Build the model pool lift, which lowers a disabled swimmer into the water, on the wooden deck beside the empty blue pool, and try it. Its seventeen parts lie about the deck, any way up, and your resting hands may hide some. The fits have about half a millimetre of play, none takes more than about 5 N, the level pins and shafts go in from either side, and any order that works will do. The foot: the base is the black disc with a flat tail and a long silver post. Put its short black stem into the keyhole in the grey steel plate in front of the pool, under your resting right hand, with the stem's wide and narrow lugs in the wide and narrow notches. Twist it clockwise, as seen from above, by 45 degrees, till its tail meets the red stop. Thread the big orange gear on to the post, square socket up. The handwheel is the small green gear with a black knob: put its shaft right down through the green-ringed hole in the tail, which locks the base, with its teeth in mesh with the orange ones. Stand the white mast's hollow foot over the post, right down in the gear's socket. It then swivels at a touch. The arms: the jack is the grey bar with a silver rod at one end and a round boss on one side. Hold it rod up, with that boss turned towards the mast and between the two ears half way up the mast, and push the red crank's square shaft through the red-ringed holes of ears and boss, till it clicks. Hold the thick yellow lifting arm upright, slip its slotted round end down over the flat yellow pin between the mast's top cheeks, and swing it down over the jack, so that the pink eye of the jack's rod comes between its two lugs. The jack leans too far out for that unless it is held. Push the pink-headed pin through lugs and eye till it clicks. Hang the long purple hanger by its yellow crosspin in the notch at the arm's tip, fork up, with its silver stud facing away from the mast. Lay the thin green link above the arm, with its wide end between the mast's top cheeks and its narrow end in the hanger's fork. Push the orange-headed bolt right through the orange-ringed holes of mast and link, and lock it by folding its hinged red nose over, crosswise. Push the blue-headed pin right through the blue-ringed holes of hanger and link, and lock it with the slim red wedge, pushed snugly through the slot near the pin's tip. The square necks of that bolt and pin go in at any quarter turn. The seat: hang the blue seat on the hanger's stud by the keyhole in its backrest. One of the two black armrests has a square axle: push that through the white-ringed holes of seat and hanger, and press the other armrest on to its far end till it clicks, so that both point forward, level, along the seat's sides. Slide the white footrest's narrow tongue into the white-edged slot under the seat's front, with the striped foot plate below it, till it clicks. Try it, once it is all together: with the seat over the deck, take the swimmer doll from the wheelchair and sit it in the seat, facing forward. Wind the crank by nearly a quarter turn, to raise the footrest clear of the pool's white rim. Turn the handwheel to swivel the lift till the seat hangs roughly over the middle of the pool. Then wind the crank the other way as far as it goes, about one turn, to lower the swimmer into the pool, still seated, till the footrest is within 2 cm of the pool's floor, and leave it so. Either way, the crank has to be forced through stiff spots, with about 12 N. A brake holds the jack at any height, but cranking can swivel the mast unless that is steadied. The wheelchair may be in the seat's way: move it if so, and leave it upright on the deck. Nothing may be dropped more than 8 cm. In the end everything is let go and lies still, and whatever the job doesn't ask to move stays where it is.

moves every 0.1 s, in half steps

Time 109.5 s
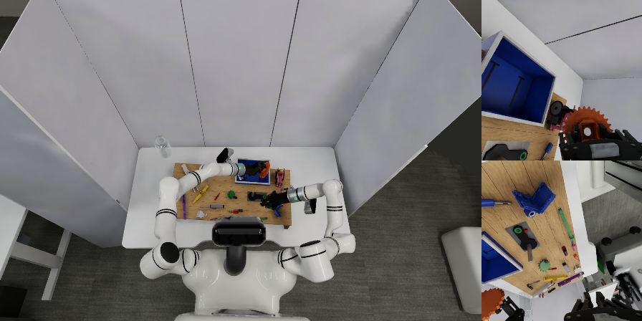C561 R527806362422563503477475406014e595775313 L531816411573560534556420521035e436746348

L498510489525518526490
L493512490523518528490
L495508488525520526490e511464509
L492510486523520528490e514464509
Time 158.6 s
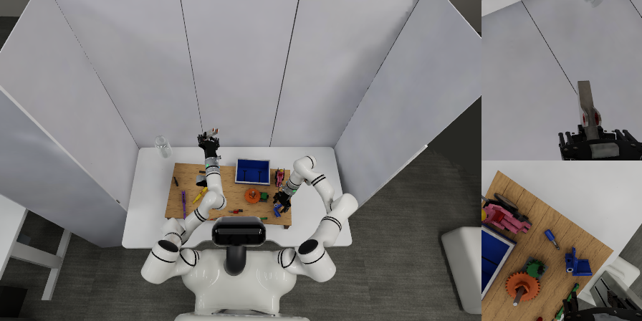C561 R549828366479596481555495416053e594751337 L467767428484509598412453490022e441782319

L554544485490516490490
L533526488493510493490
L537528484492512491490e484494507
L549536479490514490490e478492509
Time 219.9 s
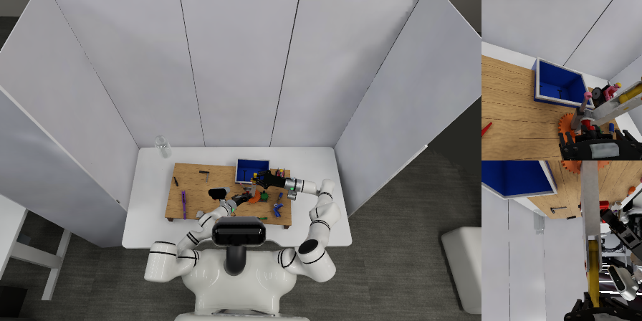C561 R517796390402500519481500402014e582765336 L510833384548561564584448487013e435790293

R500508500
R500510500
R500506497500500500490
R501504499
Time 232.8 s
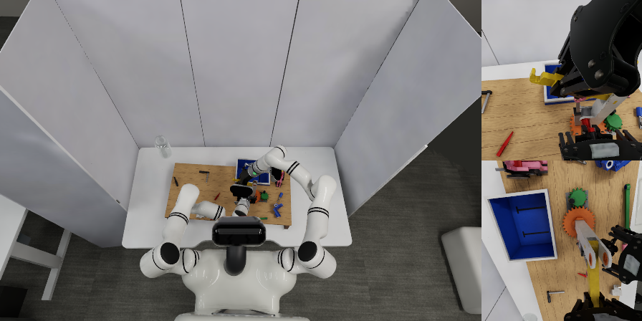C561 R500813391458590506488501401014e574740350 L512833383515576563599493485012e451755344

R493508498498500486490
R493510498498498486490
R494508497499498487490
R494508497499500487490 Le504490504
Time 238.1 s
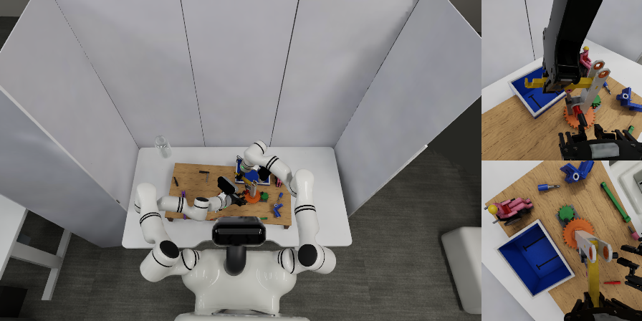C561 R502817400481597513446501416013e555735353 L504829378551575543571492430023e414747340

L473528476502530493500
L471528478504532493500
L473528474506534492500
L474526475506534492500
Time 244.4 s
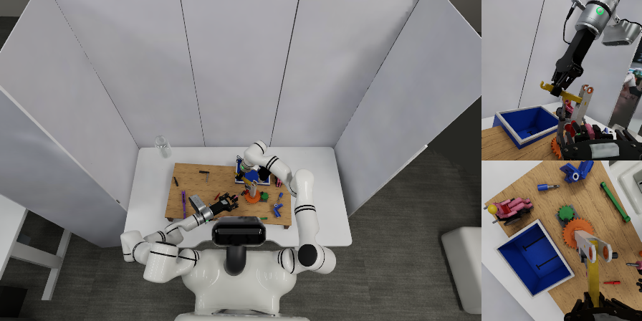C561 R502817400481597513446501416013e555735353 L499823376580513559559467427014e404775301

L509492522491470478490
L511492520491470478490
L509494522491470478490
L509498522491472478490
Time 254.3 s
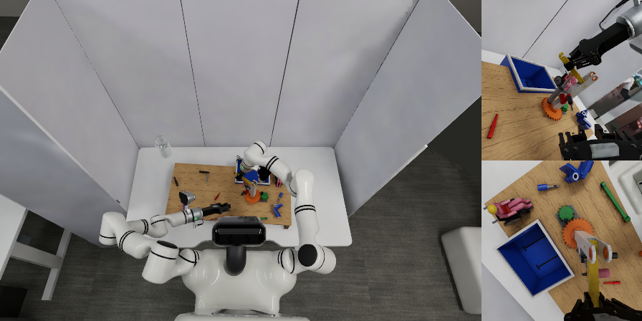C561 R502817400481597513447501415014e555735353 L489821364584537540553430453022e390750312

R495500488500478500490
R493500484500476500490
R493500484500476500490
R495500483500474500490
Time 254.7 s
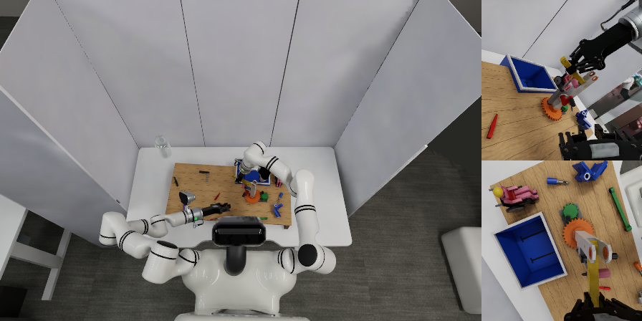C561 R500817396479597509464502407014e556735353 L489821364584537540553430453022e390750313

R495500483500474500490
R496500481500474500490
R498500480500472500490
R499500479499470501490
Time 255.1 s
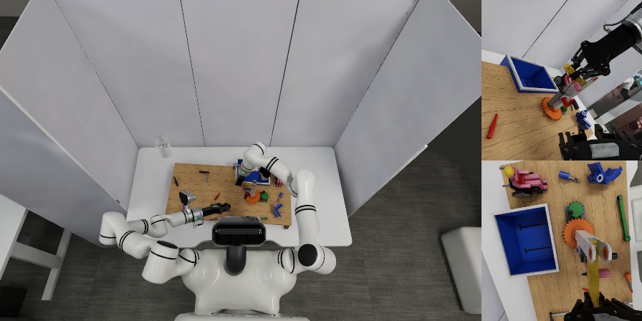C561 R499817392478597505486502401014e556735353 L489821364584537540553430453022e390750313

R501500480499470501490
R504500480500470500490
R505500479500470500490
R506500478500468500490
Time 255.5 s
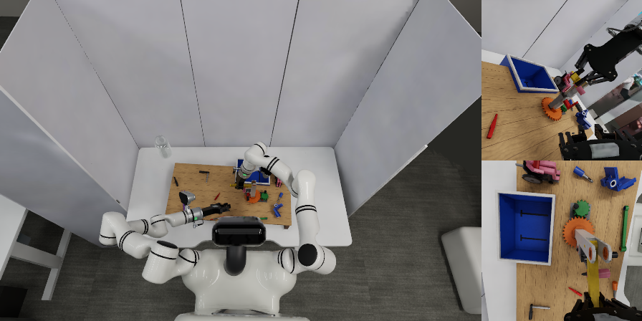C561 R498817387477597499510501401014e557736353 L489821364584537540553430453022e390750313

R508500479500468500490
R509500481500470500490
R511500479500470500490
R512500481500470500490
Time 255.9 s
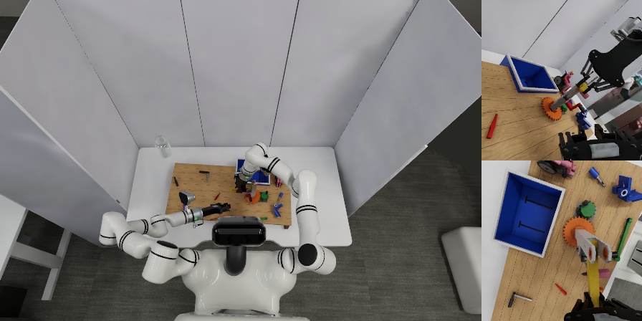C561 R500817382478597493534501406014e558736353 L489821364584537540553430453022e390750313

R513500482500472500490
R513500485500474500490
R512500486500474500490
R510500493500486500490
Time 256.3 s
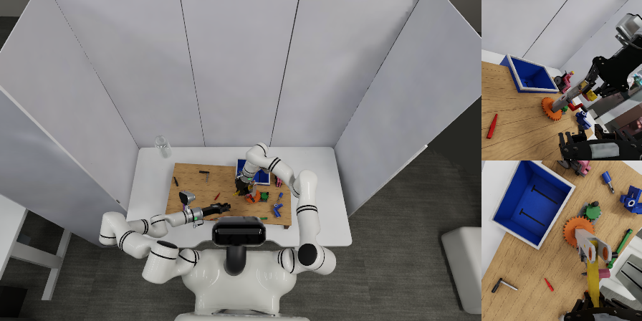C561 R501817378479597489551501414014e558736353 L489821364584537540553430453022e390750313

R509500495500488500490
R510500493500484500490e501510499
R510502493500486500490
R509502495501486499490
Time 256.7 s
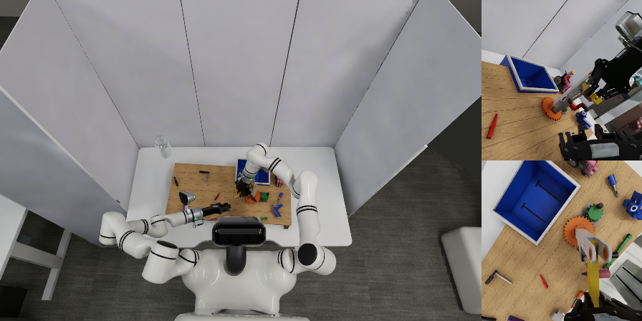C561 R503817376480597487560501420014e559737353 L489821364584537540553430453022e390750313

R512502495501484499490
R512502495500484500490
R509502497500492500490
R504502502
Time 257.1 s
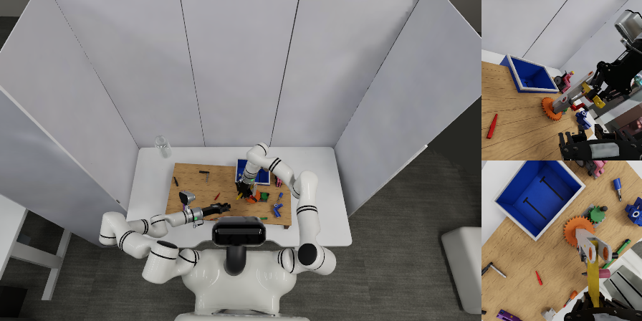C561 R504817375482597485567501426014e559737352 L489821364584537540553430453022e390750313

R503502503
R504502504
R504502504
R503502503
R503500503
R503500503
R503500503
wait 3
R501500501500500500514
R501500501500500500508
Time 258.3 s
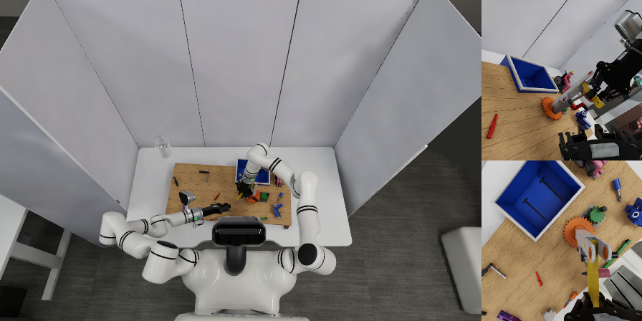C561 R504817375482597485567501426018e559737353 L489821364584537540553430453022e390750312

R500498500500500500506
R500496500
Le498508489
Le498508489
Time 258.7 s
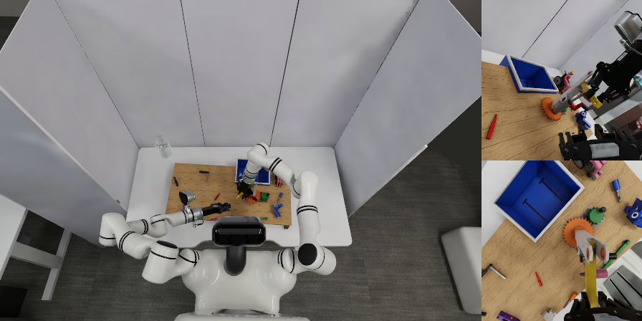C561 R505817375482597485567501426021e559737353 L489821364584537540553430453022e389751312

hold
hold
hold
R503480503 L476510506491494511500
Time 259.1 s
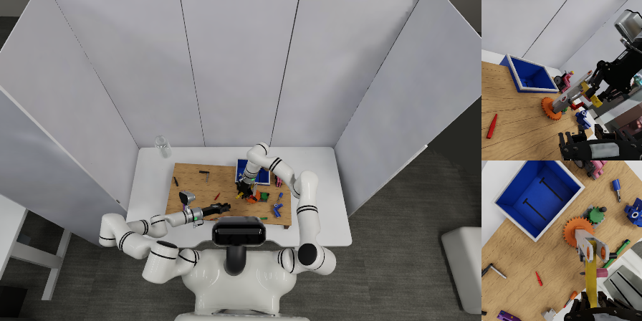C561 R505816375482597485567501426021e559737353 L489821364583538540554430454022e389750312

R508462506 L447524511481488523500
R510456510 L429530517478486532500
R508458509 L429528517479488533500
R504476504 L430528516479488533500
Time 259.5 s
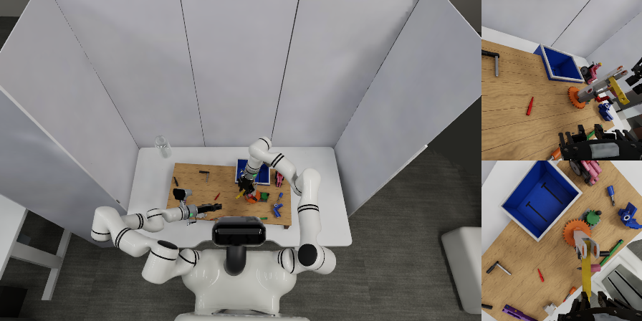C561 R506808376482597485567501426021e559733353 L476827366570561539572437471022e387738315

R503492503 L430528516479488533500
L431526517479490530500
L433524519479490530500
L433522522480488532500
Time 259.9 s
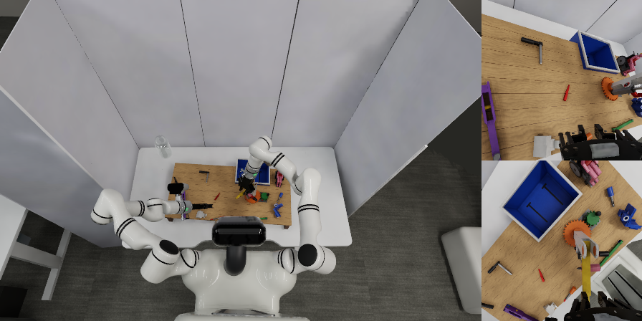C561 R506807376482597485567501426021e560732353 L462834368551580532586451487022e392725325

L436520522480488532500
L434524515476488530500
L430526513472482529500
L437524509472482529500
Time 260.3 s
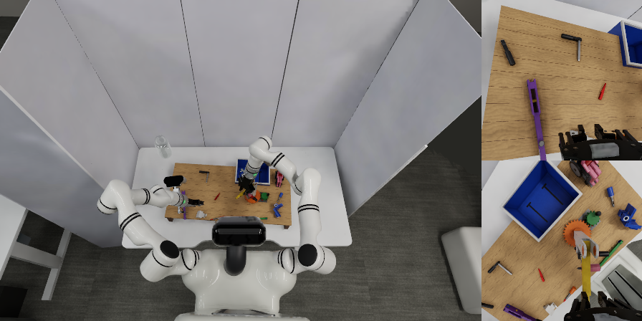C561 R506807376482597485567501426021e560732353 L448839371529593521596470502022e398721331

L446522509479488528500e518524519
L469514507488494517500e501532504
L466516502488494514500
L462516503487492518500
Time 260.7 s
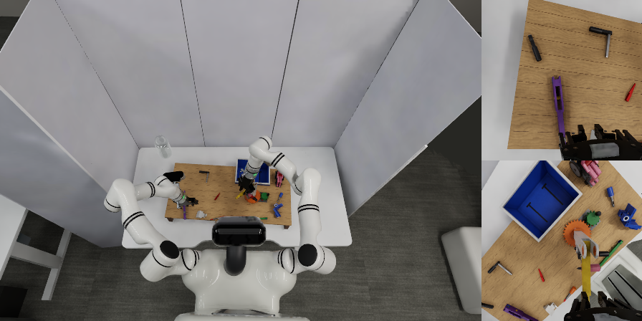C561 R506807376482597485567501426021e560732353 L440842372514598512598485509022e400725334

L470512509490494515500
L479510506491496511500e503536503
L486506502496496507500e490538493
L483510497496496507500
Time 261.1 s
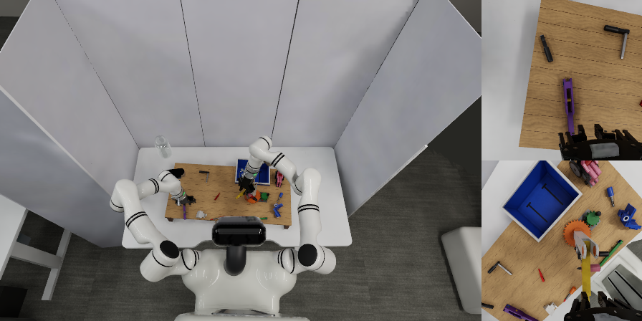C561 R506807376482597485567501426021e560732353 L436844373507599507599492513022e402730336

L480508499496496507500
L486504505496498507500
L487504504496498507500e503522500
L487504504497496506500e500526497
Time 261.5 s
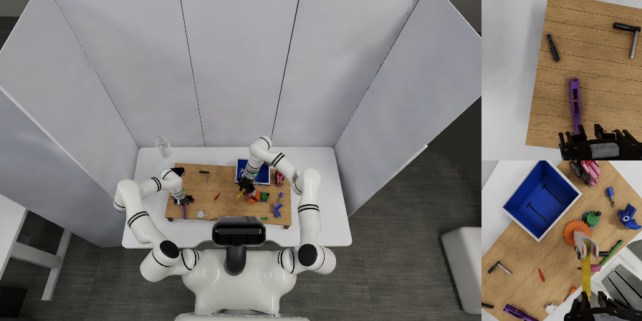C561 R506807376482597485567501426021e560732353 L434844374503600504599496514022e403732337

L483508499497496506500
L484506501497496506500
L491502505
L496500504
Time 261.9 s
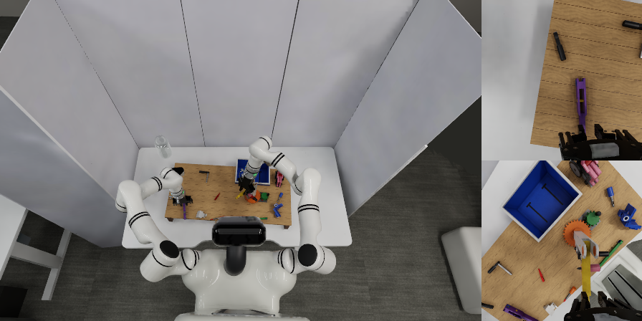C561 R506807376482597485567501426021e560732353 L432845374501600502599499515022e404734337

hold
hold
hold
hold
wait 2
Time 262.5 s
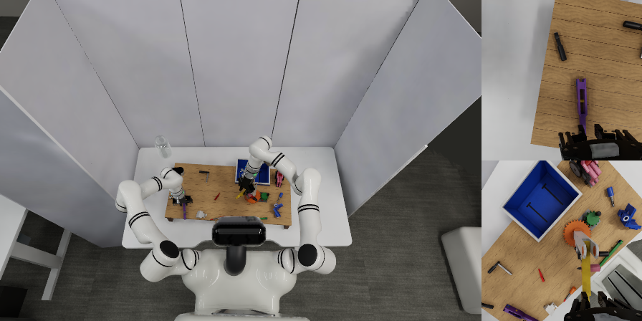C561 R506807376482597485567501426021e560732353 L432845374500600502599499516022e404734337

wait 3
L497518500
L496530498
L499528496499500501500
L499522499
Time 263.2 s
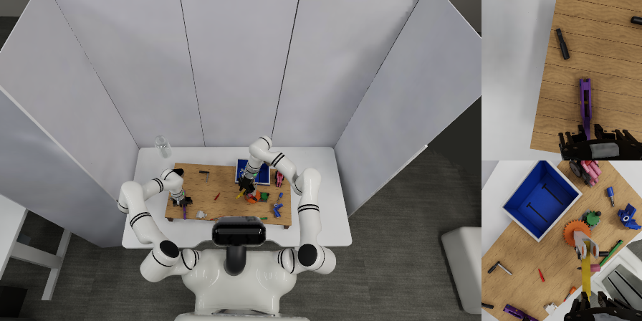C561 R506807376482597485567501426021e560732353 L431850374500600502599500516022e405737337

L501520501
L500518500e500526494
L500514497e499522493
L499514496
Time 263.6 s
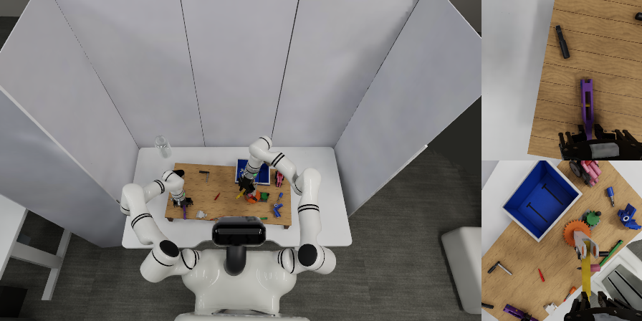C561 R506807376482597485567501426021e560732353 L431853374500600502599500517022e406741337

L499512499
L500512500
L500508500
L501506499500500500489
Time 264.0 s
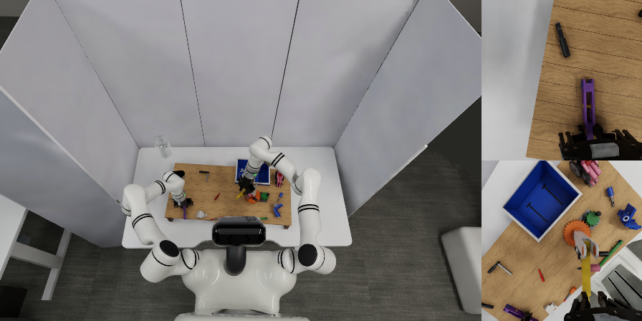C561 R506807376482597485567501426021e560732353 L431855374500600502599500517020e406742337

L499506499500500500489
L499504499500500500482
L499502499500502500487
L500502500500502500490
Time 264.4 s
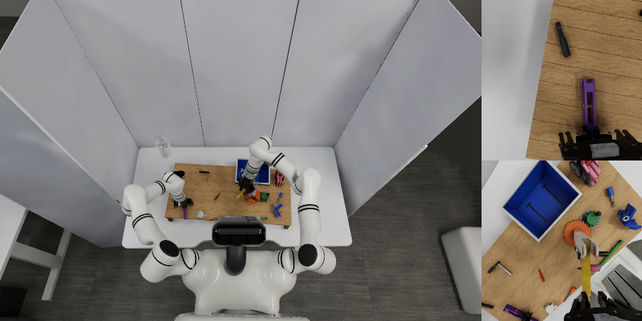C561 R506807376482597485567501426021e560732353 L431855374500600502599500516010e406743337

L500502500500500500490
L500502500500500500490
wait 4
R502486473494504500500 L503472500503502500490
R506470448487510501500 L507442499504504499490
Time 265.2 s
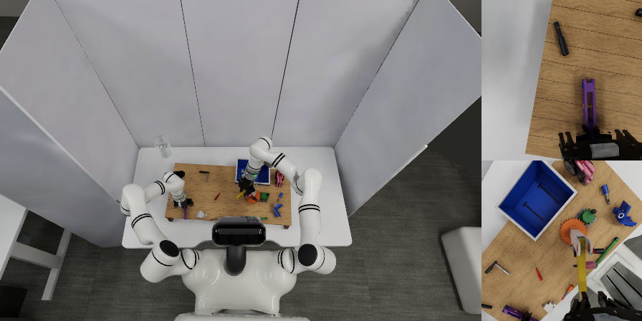C561 R506806373481597483565499424021e561732353 L432852373500600503599500516010e405741336

R507464437484510501500 L515444502510510493490
R509468437484510501500 L527464502516516488490
R508474446486508502500 L527480497515514486490
R509492445486510502500 L523484498513512488490
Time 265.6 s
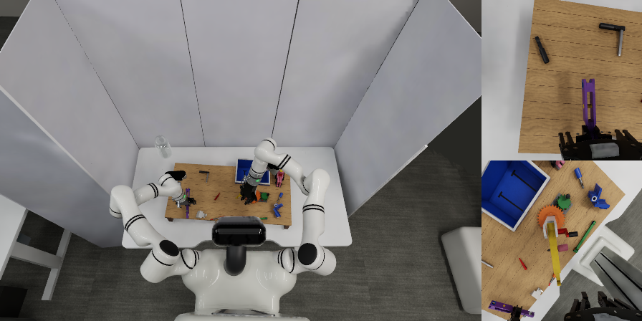C561 R508800360479594474559491420021e567732353 L437845373509599512599490506010e398735332

R508506435484512501500 L527484497516514488490
R508510432483510502500 L530486497516516488490
R507520437484510504500 L533484497520516487490
R506532439486512502500 L540480496525518485490e468510456
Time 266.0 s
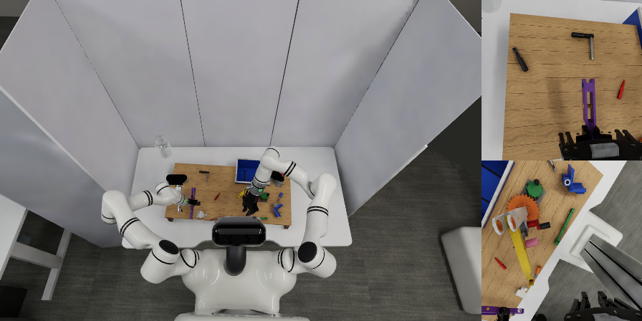C561 R510803347475590465552482416021e574738351 L445842372520595523598481492010e393734326

R503524459490506501500 L526486495516512491490e479510468
R503520468491504503500e512534489 L526486495516512491490
R500520465491506503500e515538486 L540480496524518488490
R502516473494504500500 L550478492529520484490
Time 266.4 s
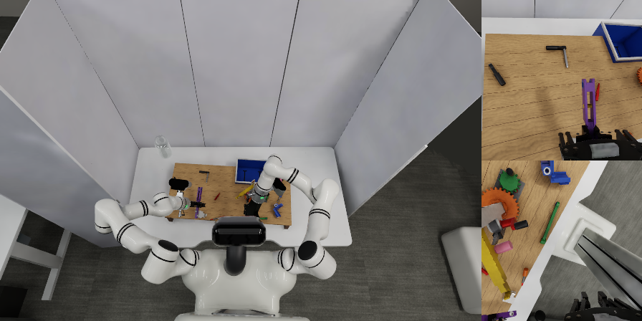C561 R511807340473588461548477415021e578744348 L452838372531589534594476478010e389738318

R497504491 L546478490529520487490
L548478490529518487490
L551478491530518486490
L550480489530518486490
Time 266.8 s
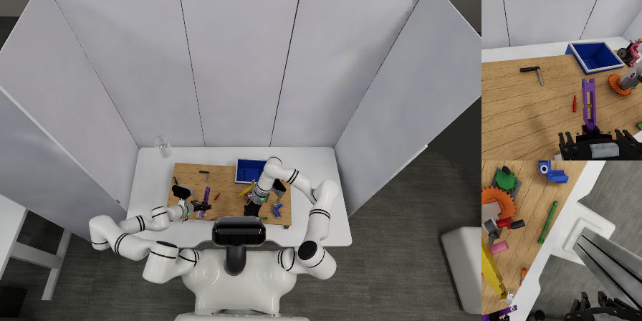C561 R511808340473588460548476415021e578745348 L462834371544576548588474459010e386746306

L551480488529518487490
L551478488529518487490
L553474489530518486490
L548476490532516487490e519554433
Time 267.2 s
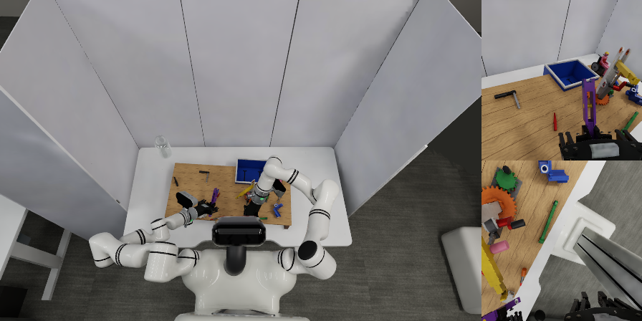C561 R510808340473588461548477415021e578745348 L472829369557560556579479442010e387756294

L550478489532514487491e523552437
L551476491529510484490
L551474491533514488490
L553474489533512488490
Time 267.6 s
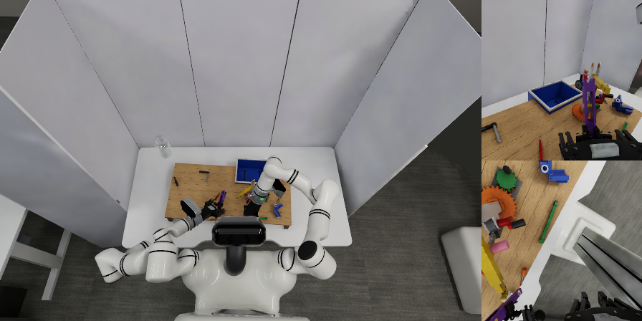C561 R510808340473588461548477415021e578745348 L482824367567541562571488431010e392765284

L550478489531510490491
L533484494520506492491
L527486497516504493490e513514505
L528486498517504495490e511514512
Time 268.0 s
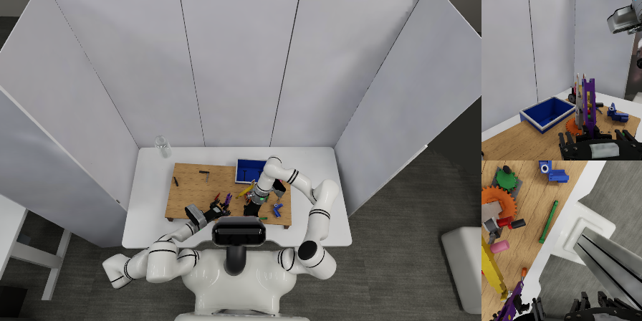C561 R510808340473588461548477415021e578745348 L489822366571528564567498426010e397771281

L528484501512502489490
L524486499513504493490
L514492498509502497490
L511496503
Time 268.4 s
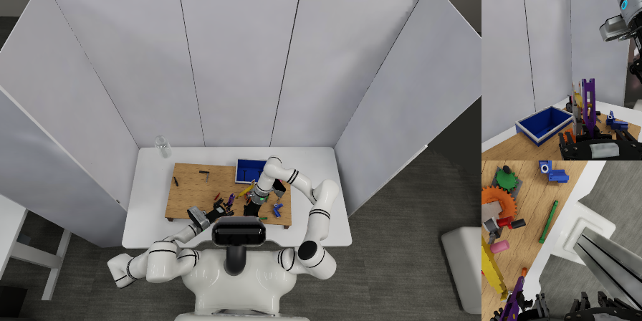C561 R510808340473588461548477415021e578745348 L492820366573521565566500425010e399773282

L510500505e501502516
L511500506e499502520
L510498507500502497490
L510500507
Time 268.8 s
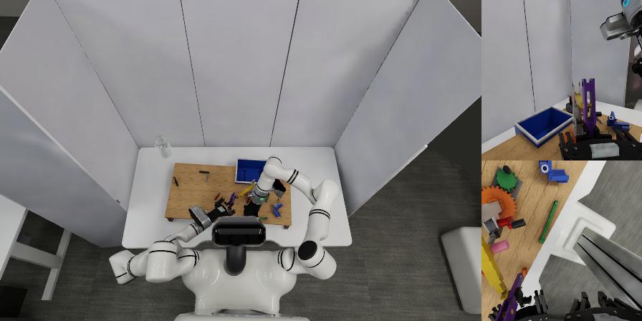C561 R510808340473588461548477415021e578745348 L494821367573521565566500425010e400774284

L512498508
L508496503
L504498502
hold
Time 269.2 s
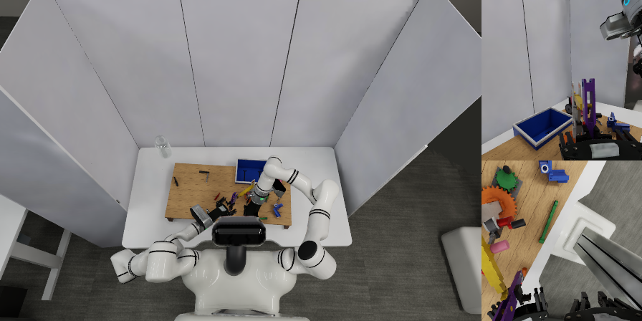C561 R510808340473588461548477415021e578745348 L495821368574520564566500425010e400774285

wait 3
L501500501503498500490
L501502501506498500490
L503504500
L506502503
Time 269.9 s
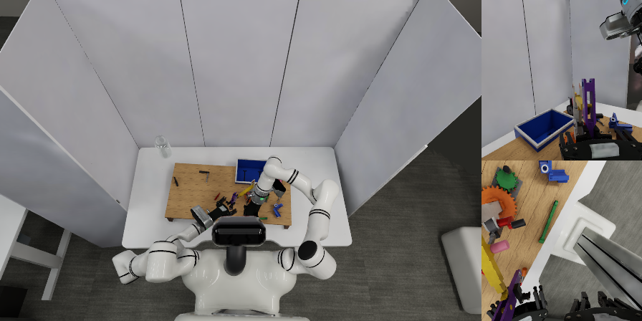C561 R510808340473588461548477415021e578745348 L496821369573519566567502425010e402775285

L506500503
L506502503
L504502504
L504502504
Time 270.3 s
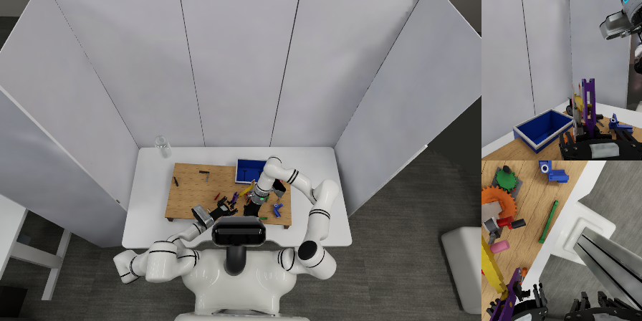C561 R510808340473588461548477415021e578745348 L496821369573519566566502425010e402776285

L504500504
L504502504
L507502507
L508502509
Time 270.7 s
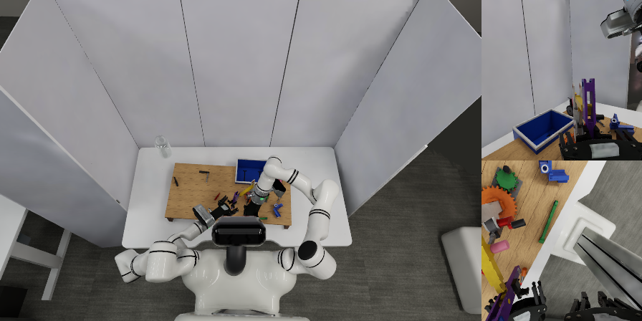C561 R510808340473588461548477415021e578745348 L498821370573519566566502425010e403777286

L507500504
L507502504
L507502507
L507502507
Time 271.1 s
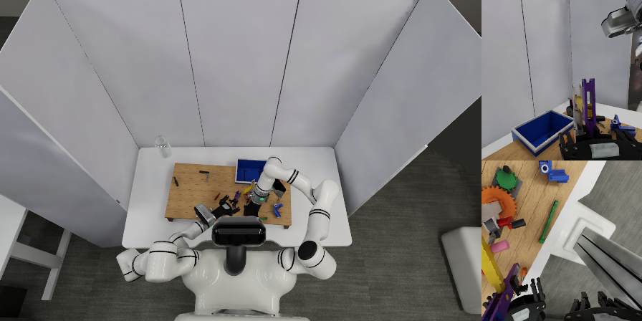C561 R510808340473588461548477415021e578745348 L499822371573519566566502425010e404778287

L504500504
hold
hold
hold
L500502500
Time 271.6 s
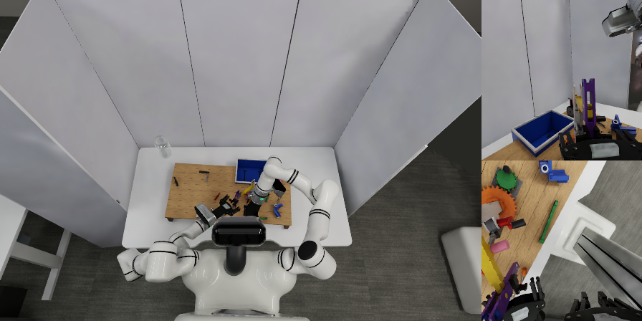C561 R510808340473588461548477415021e578745348 L499822372573519566567502425010e405778287

L500504500
L499508499
L500510497
L500512497
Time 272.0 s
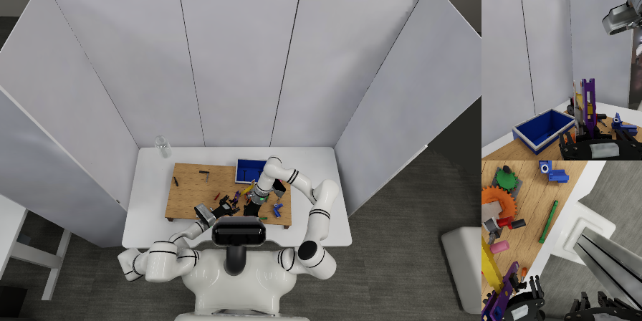C561 R510808340473588461548477415021e578745348 L499823372573519566567502426010e405778287

L501510499
L501508499
L500508497
L500508497500500500490
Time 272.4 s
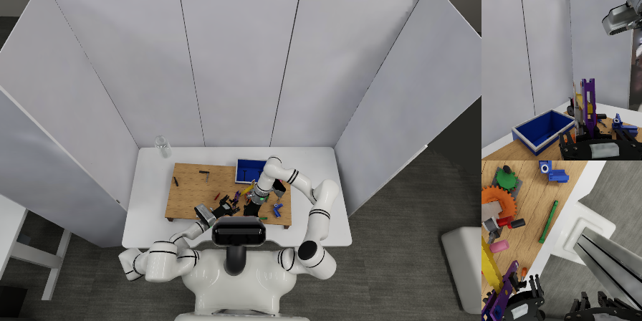C561 R510808340473588461548477415021e578745348 L499823372573518566567502426010e406779288

L500508497
L501508499503500494490
L503508500507500490490
L500500500500500500490
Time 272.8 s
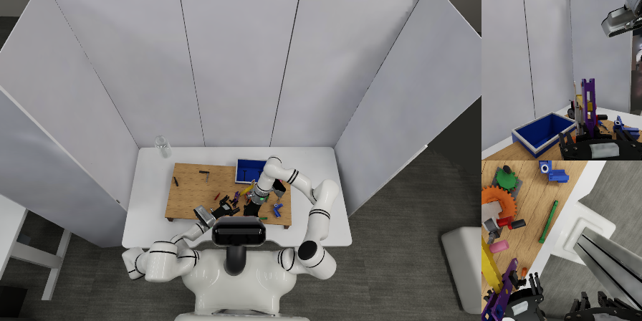C561 R510808340473588461548477415021e578745348 L499824372574514566567502426010e407780289

L500500500500500500490
L496502501
L499506499
L499504499
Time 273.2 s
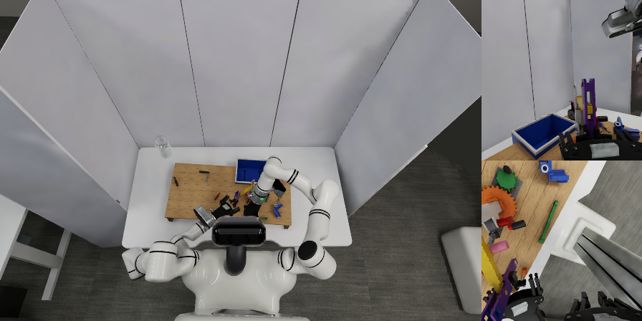C561 R510808340473588461548477415021e578745348 L499824372573512567567502426010e407780289

L499504499
L500500497497502503490
L499496496496504507490
L497492497494504508490
L496496501
